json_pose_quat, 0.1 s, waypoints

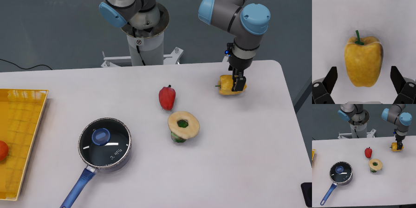R 200 483 66, 0 0 -100, -89 -45 0, 88. Camera 777 519 876, -40 -26 -88, -47 88 -5
{"arm": {"position": [0.200, 0.483, 0.066], "rotation": [0.002, -0.852, 0.524, 0.002], "gripper": 0.088}}

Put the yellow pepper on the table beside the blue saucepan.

{"arm": {"position": [0.200, 0.483, 0.040], "rotation": [0.000, -0.854, 0.520, 0.000]}}
